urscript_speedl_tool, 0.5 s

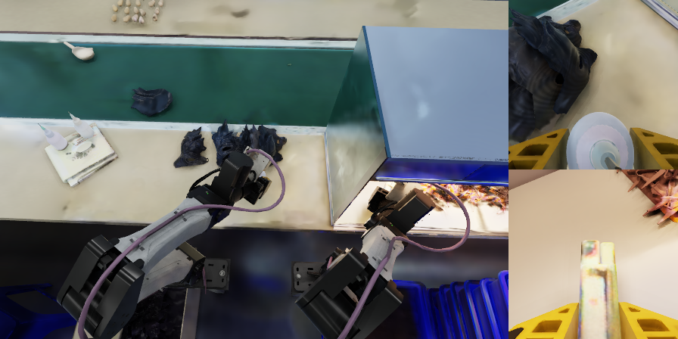R 379 754 291, 34 62 70, 87 6 -48, 25. L 12 723 337, 46 66 59, 79 -1 -61, 40. Camera 810, 0 90 44, 100 0 0

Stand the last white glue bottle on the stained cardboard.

speedl(in_tool([-0.002, 0.001, -0.017, -0.02, 0.01, 0.03]), a=5) # right
rq_move(196) # right
speedl(in_tool([-0.004, -0.016, -0.009, 0.04, 0.01, -0.04]), a=5) # left
rq_move(156) # left
